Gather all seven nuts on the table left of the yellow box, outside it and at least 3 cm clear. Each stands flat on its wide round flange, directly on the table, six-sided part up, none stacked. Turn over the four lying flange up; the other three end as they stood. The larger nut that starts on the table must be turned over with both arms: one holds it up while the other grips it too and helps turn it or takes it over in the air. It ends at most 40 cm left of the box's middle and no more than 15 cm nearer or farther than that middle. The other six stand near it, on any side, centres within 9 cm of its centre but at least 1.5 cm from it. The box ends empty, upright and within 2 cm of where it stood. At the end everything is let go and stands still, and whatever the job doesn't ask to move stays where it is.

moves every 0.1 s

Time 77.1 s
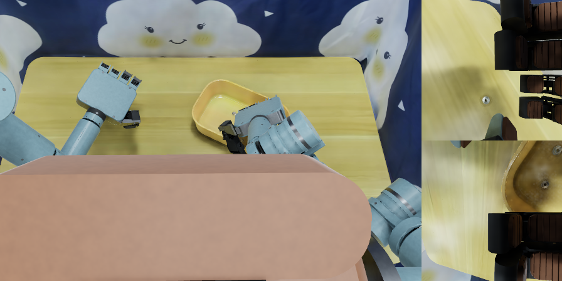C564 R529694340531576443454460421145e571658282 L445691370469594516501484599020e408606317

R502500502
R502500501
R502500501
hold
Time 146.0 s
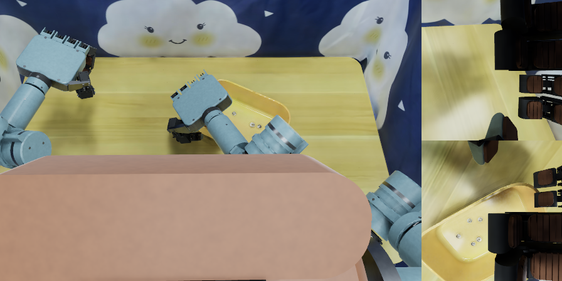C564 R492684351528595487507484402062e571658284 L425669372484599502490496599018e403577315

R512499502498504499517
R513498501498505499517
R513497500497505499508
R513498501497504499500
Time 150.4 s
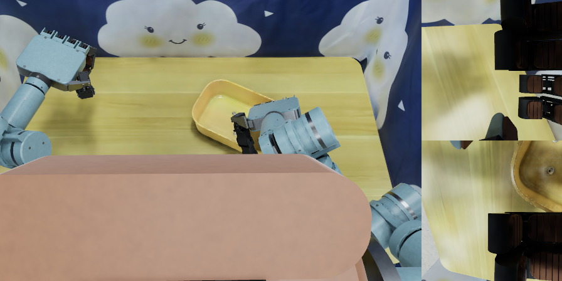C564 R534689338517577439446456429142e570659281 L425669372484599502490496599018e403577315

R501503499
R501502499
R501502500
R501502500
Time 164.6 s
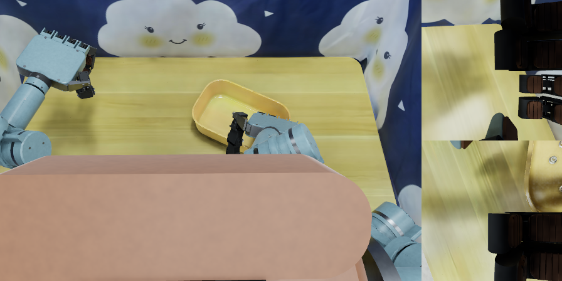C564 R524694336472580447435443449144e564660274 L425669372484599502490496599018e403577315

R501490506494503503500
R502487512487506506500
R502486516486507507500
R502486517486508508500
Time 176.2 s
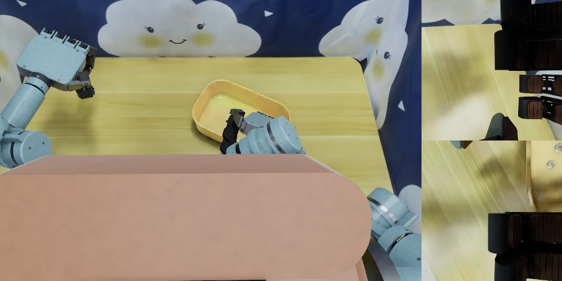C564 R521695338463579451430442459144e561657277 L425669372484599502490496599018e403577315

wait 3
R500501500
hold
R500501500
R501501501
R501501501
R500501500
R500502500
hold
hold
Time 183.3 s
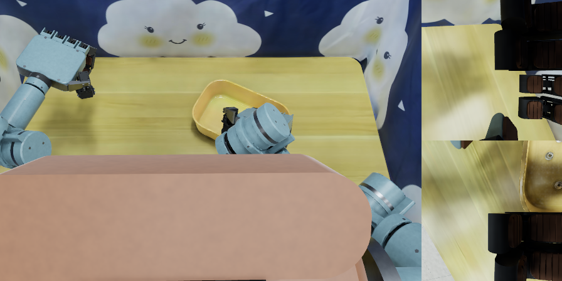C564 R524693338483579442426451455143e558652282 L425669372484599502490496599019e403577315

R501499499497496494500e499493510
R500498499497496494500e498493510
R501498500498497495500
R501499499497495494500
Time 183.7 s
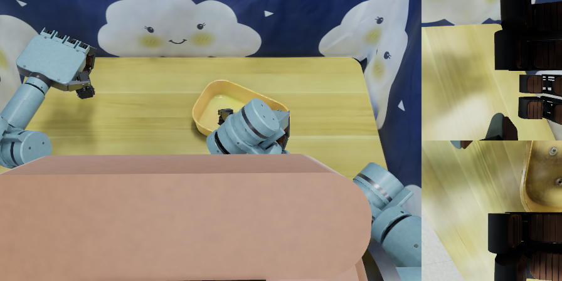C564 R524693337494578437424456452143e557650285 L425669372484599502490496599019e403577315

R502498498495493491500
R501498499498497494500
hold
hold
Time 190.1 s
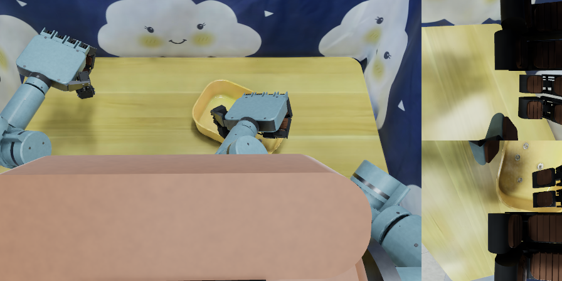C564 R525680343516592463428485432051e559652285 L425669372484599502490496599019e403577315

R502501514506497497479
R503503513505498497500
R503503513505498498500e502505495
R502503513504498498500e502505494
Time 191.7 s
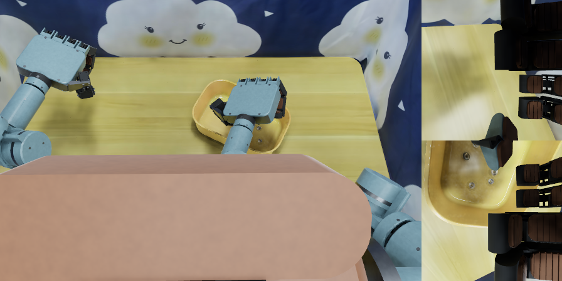C564 R528688362529595492436513424020e563656282 L425669372484599502490496599019e403577315

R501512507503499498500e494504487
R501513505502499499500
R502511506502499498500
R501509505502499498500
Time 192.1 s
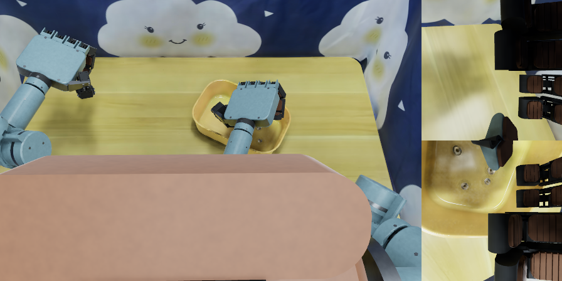C564 R528694365531595495437517424020e561657279 L425669372484599502490496599019e403577315

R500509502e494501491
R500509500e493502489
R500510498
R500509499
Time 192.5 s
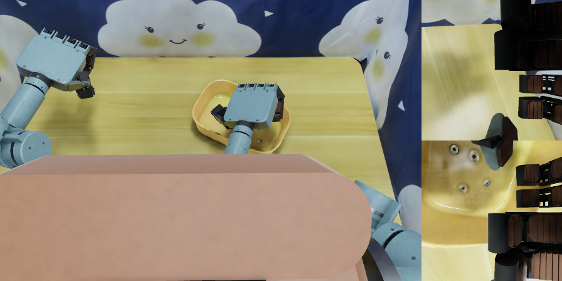C564 R528697365532595496437518424020e558656277 L425669372484599502490496599019e403577315

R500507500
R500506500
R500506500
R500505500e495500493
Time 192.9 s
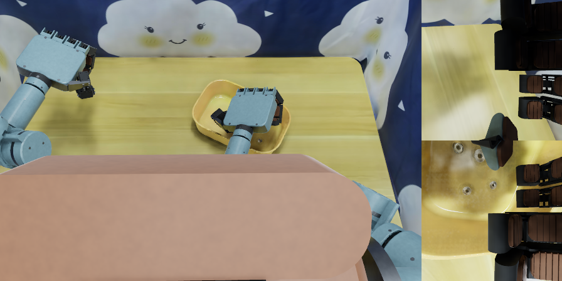C564 R528700365532595496438518424020e557656276 L425669372484599502490496599019e403577315

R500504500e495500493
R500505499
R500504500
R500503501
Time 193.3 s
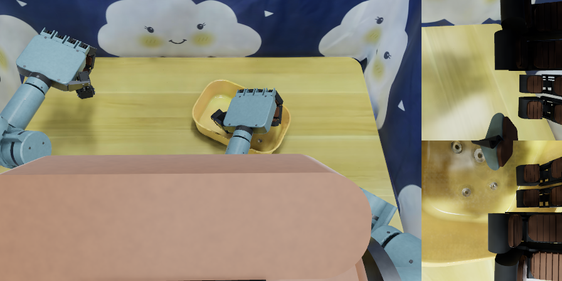C564 R528702365532595496437518424020e556655275 L425669372484599502490496599019e403577315

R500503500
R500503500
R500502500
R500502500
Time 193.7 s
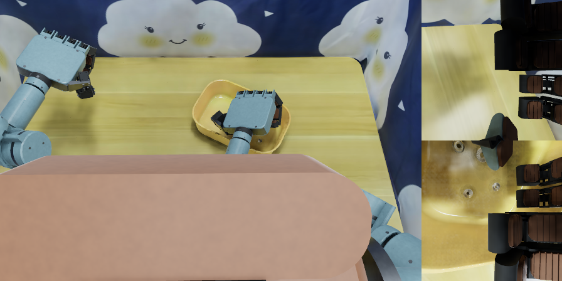C564 R528704365532595496437518424020e555655275 L425669372484599502490496599019e403577315

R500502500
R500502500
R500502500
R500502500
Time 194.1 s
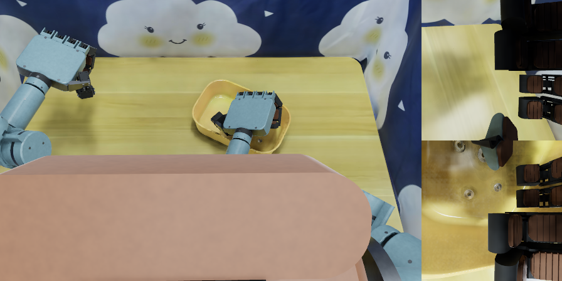C564 R528704365532595496437518424020e554655275 L425669372484599502490496599019e403577315

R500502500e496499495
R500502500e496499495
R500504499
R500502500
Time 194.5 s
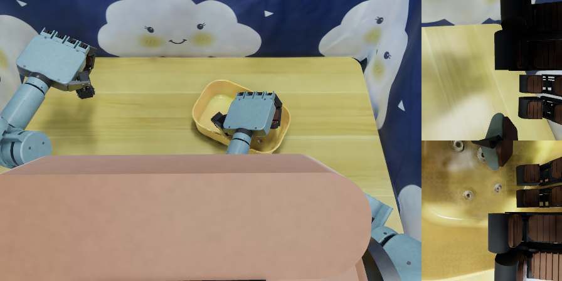C564 R528705365532595496437518424020e553654274 L425669372484599502490496599019e403577315

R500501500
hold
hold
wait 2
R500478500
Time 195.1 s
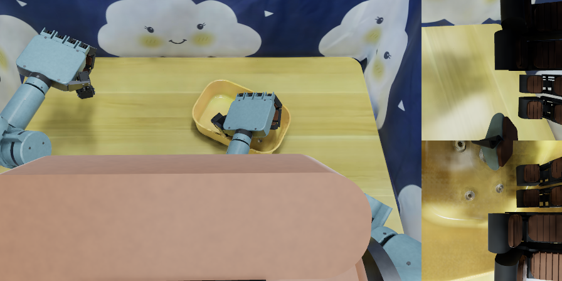C564 R528706365532595496437518424020e553654274 L425669372484599502490496599019e403577315

R500455500
R499450501501500503500
R500451500
R498456496497500502511
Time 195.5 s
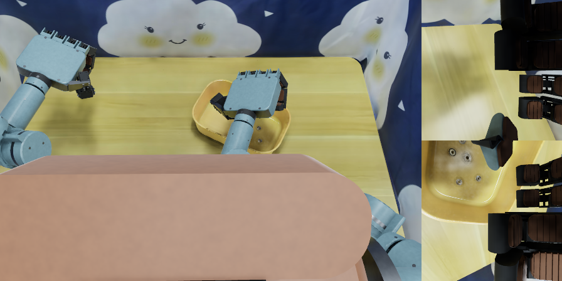C564 R528684365533594496438518424020e558658272 L425669372484599502490496599019e403577315

R497462493494500503511
R497486495490501504529
R497508498486501505525
R499507499490501503510
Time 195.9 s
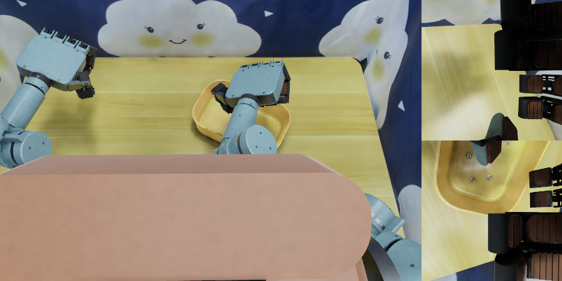C564 R527678363529594480437503422052e555655273 L425669372484599502490496599019e403577315

R499504495494501502534e501497508
R498505489493500502534e503499506
R498504489493500502513
R498505488493500502500
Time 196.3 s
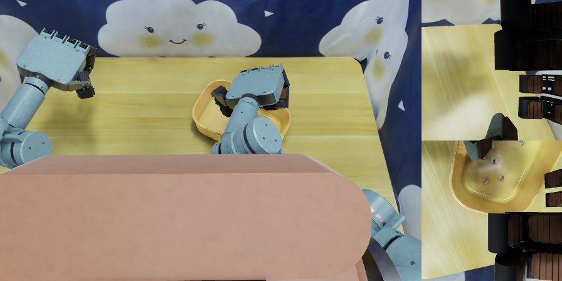C564 R527680359526591469437492423085e555654275 L425669372484599502490496599019e403577315

R498504491495500502500
R498502491496501502531
R498501487495500501530e502500504
R497501486495499501512e503500505
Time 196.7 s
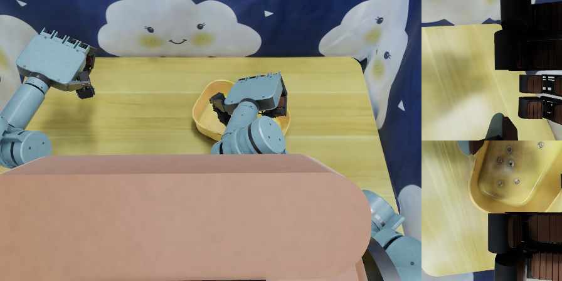C564 R525682353524589461437484424113e554654275 L425669372484599502490496599019e403577315

R498501488495500501500
R498502488495500502500
R498502487495500502500
R498501489496500501500
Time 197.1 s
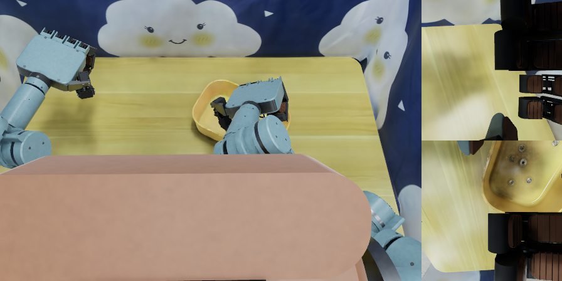C564 R526682348523587455437478425114e554654275 L425669372484599502490496599019e403577315

R497501490496500501530e502499506
R497501487494500501529e503499507
R498500488495500501512
R497501488495500502500
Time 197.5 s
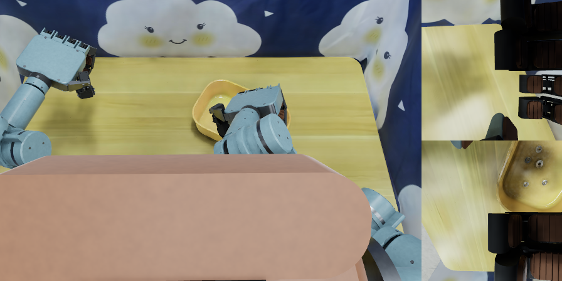C564 R525683343522583449438472427142e554653276 L425669372484599502490496599019e403577315

R498501488495500501500
R497501489495500501500
R497501492496500501500e504499508
R499504495e507501509
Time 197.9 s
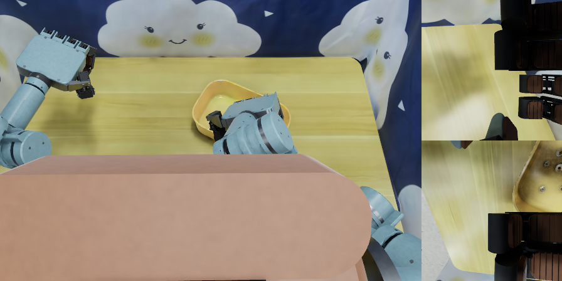C564 R523683337520579443439465429142e554653276 L425669372484599502490496599019e403577315

R501506498499499500500
R500507497
R499507497498500500500
R499506497
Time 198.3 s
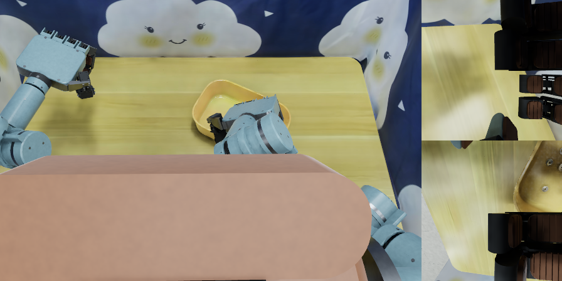C564 R523686337521578442439464430142e555654277 L425669372484599502490496599019e403577315

R500505498
R500505498499500501500e506501507
R499504497e506500508
R501503499499500500500
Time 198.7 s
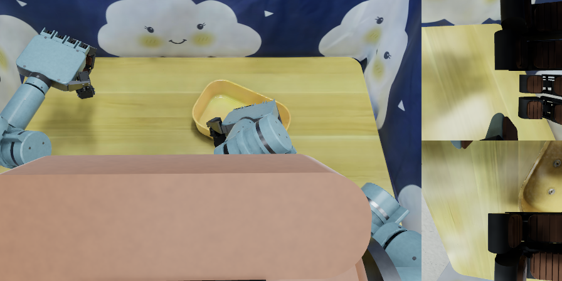C564 R523688335520577440439462430142e557654278 L425669372484599502490496599019e403577315

R500503499
R500503499
R500503499
R500503499499500500500
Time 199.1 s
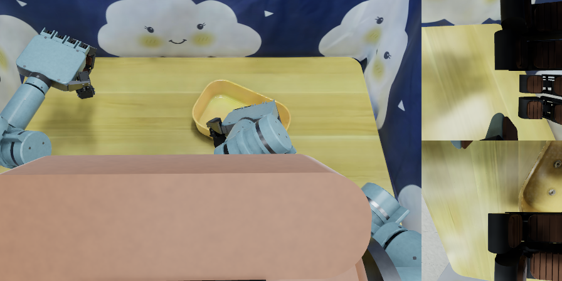C564 R522689335520577440440461430142e557654278 L425669372484599502490496599019e403577315

R500502499e503499506
R500502499e504499507
R500502500
R500502499
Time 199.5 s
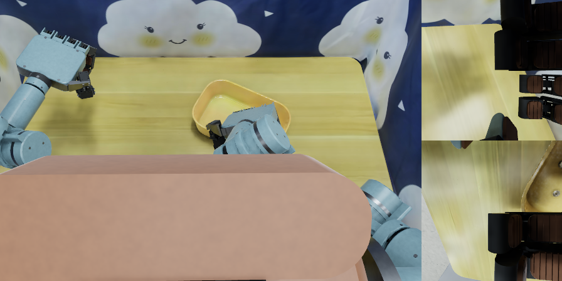C564 R522690334520577439440460431142e558654279 L425669372484599502490496599019e403577315

R500502499499500500500
R500502499
R500502499
R499502499
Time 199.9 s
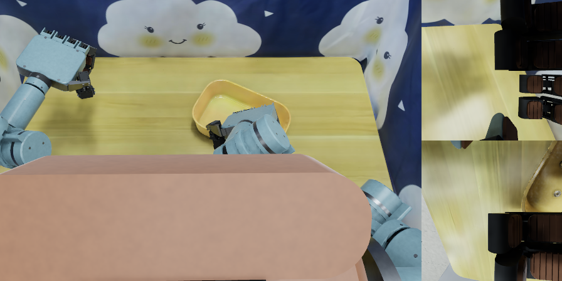C564 R522691334520576438440460431142e558654279 L425669372484599502490496599019e403577315

R500502499e503499506
R500502499499500500500e504499507
hold
hold
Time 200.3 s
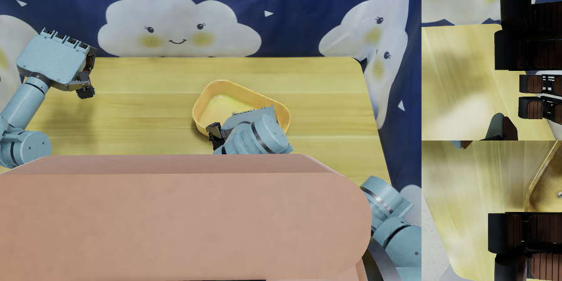C564 R522692334520576438440459432142e559654280 L425669372484599502490496599019e403577315

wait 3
R500501500
R500502500
R499503500
R499503500
R500502500
R499502500
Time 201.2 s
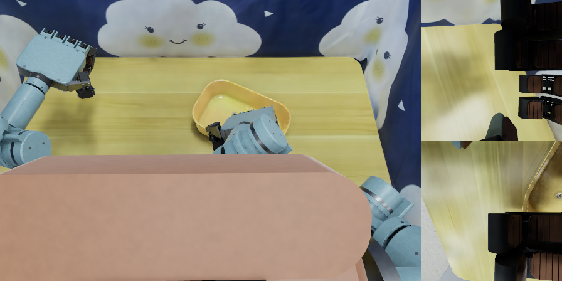C564 R522693334520576438439459432142e559654281 L425669372484599502490496599019e403577315

R499502500
R500502500e503499505
R500502500e504499506
R500500500
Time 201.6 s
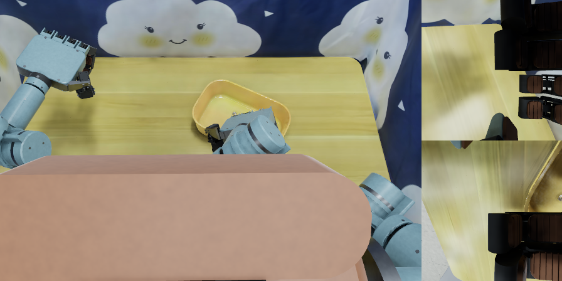C564 R522694334520576438440459432143e560654282 L425669372484599502490496599019e403577315

R500500500
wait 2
R502500503
R504500505
R504500505
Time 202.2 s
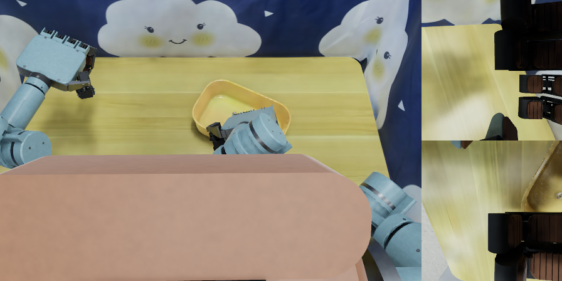C564 R523694335519576438440459432143e560654282 L425669372484599502490496599019e403577315

R504500505
R503500504
R503500504
R503500504
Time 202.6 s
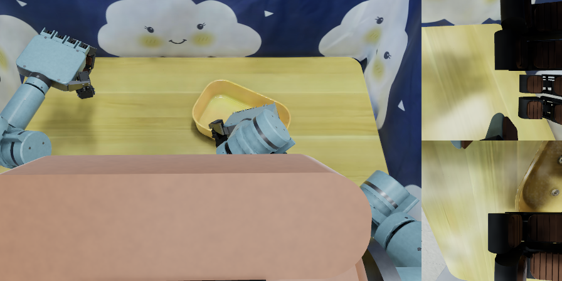C564 R524694337519576438440459432143e561654283 L425669372484599502490496599019e403577315

R503500503
R502500503
R502500503
R502500502
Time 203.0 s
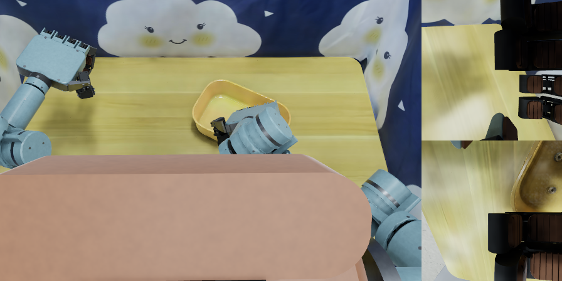C564 R525694338519576438440459432143e562654284 L425669372484599502490496599019e403577315

R501500502
R501500502
R502500502e504499506
R502500502e504499506
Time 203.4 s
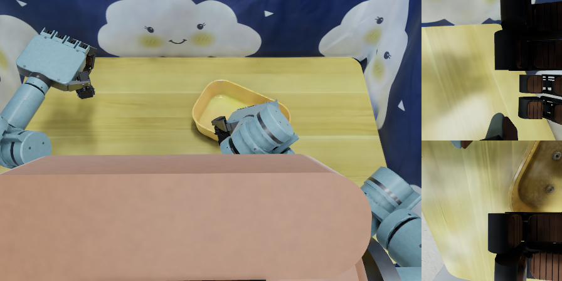C564 R525694339519576437440459432143e563654285 L425669372484599502490496599019e403577315

R502500503
R501501502
R501500502
R502500502
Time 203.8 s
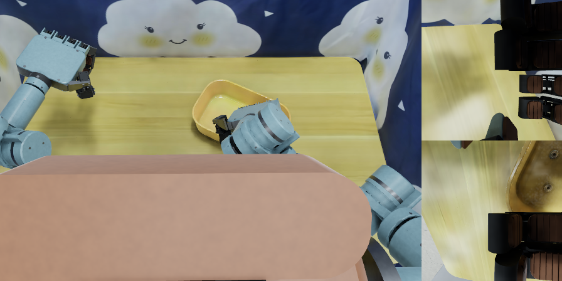C564 R526694340519576438440459432143e563653286 L425669372484599502490496599019e403577315

R502500502
R501500502
R501500502
hold
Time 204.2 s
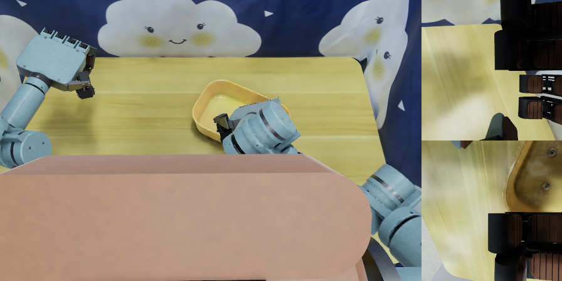C564 R526694340519576438440459432143e564653286 L425669372484599502490496599019e403577315

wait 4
R500500499
R500500497
R499500497
R499500497
R499500498
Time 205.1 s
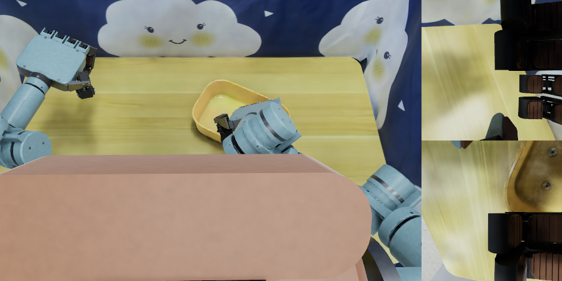C564 R527694340519576438439459432143e564653286 L425669372484599502490496599019e403577315

hold
hold
R500498500
R501496500
R500494500
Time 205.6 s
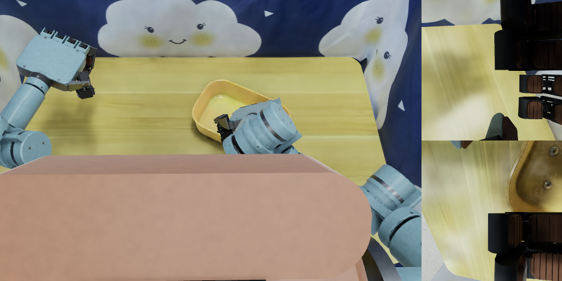C564 R527693339520575437439459432143e564653286 L425669372484599502490496599019e403577315

R500493500
R500496500
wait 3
R499501500
R499502501
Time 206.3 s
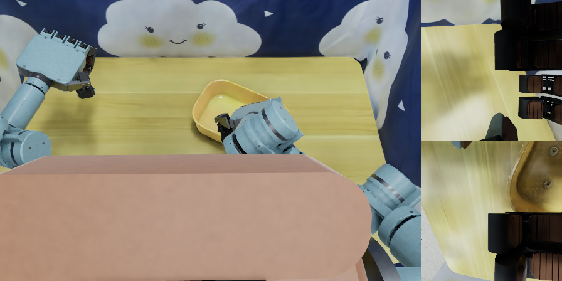C564 R527692339520575437439459432143e564653286 L425669372484599502490496599019e403577315

R500502501
R500502501
R500502501
R500502501
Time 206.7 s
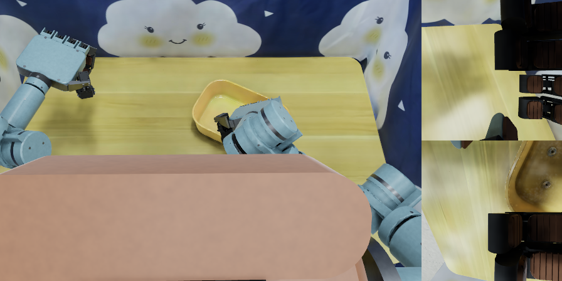C564 R527692340520576437439459432143e564653286 L425669372484599502490496599019e403577315

R500502502
R499503502
R499503501
R500502501
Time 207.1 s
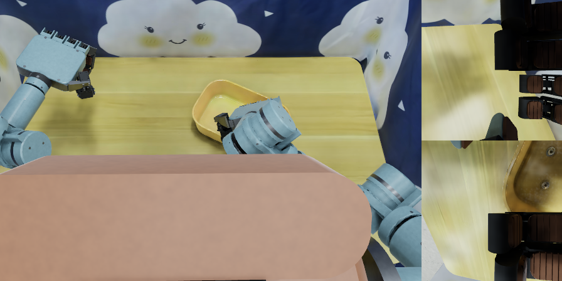C564 R527693341520575437439459432143e564653286 L425669372484599502490496599019e403577315

hold
R500502500
R500502500
R500502500
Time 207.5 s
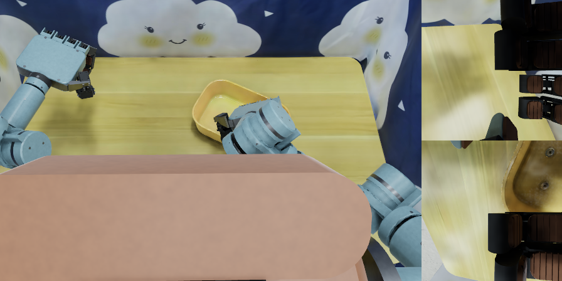C564 R527694341520576438439459432143e564653286 L425669372484599502490496599019e403577315

R500502500
R499502500
hold
R500500500
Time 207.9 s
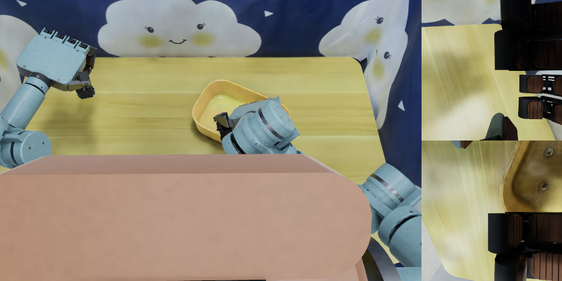C564 R526694341519576438439460432143e564653286 L425669372484599502490496599019e403577315

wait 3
R499500499
R499500498
R499500498
R500500498
R499500497
R499500498
R500500498
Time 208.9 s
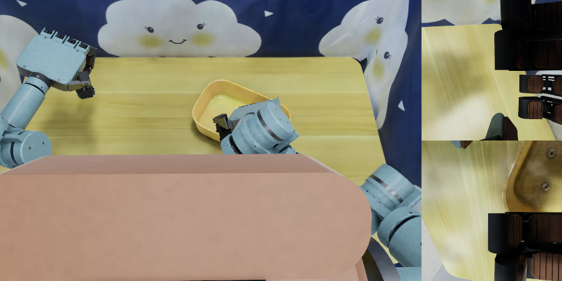C564 R526694340519576438439460432143e563653286 L425669372484599502490496599019e403577315

R499500498
R499500498
R499500497
R499500497
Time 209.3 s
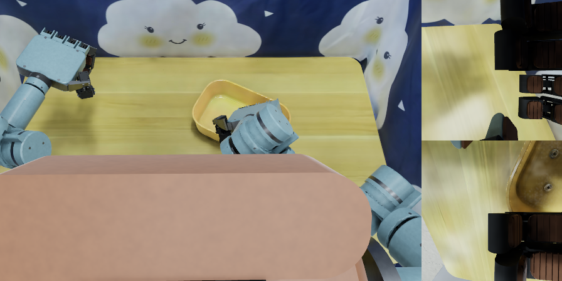C564 R526694339519576438439460432144e563654285 L425669372484599502490496599019e403577315

hold
hold
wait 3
R501500498
R502500497
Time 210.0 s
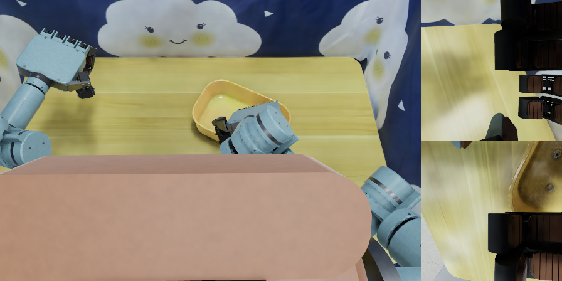C564 R525694338519576438439459432144e563654285 L425669372484599502490496599019e403577315

R502500498
hold
R500498500
R500496500
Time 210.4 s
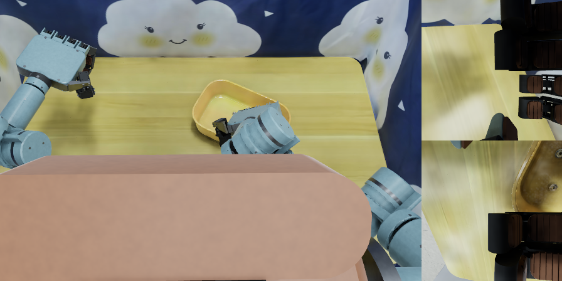C564 R526694337520576438439459432144e563654285 L425669372484599502490496599019e403577315

R500495500
R500494501
R500479506504500499475
R500466511508500498475
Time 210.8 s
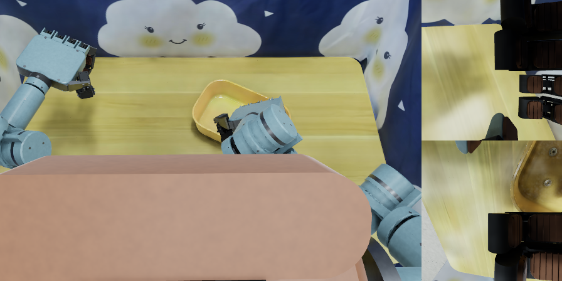C564 R527687339520578440439463431119e563653286 L425669372484599502490496599019e403577315

R500479514509499499478
R500496514509499499481
R501501513509500498500
R501501511508500498500
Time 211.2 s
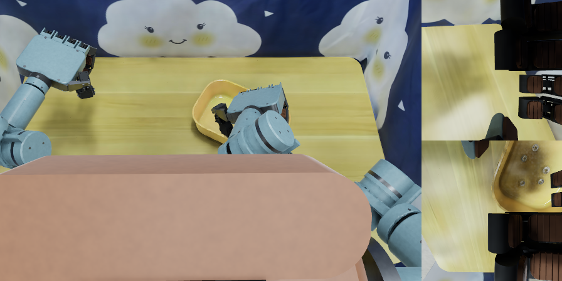C564 R526683345522585452439474425095e563652287 L425669372484599502490496599019e403577315

R502502511507500498480
R502502513508500498480
R502502514509499497500
R501502511508499497500
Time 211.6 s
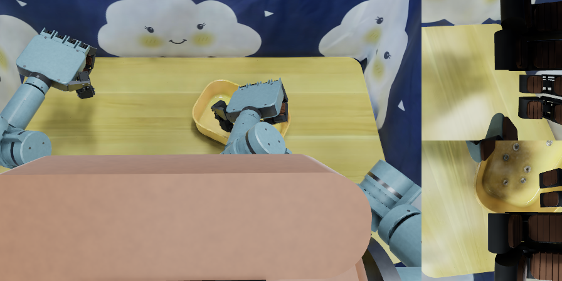C564 R526684351525590464439486422074e565654287 L425669372484599502490496599019e403577315

R501502511507500498481
R501502513508500498481
R502501513509499498500
R502501511508499498500
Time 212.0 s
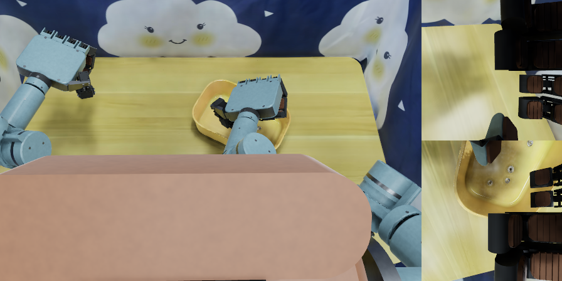C564 R526685356527593475439496421054e566654287 L425669372484599502490496599019e403577315

R502502511507500498480e498504492
R501502512508500497480e496504490
R501503512508500498500
R501502511507500498500
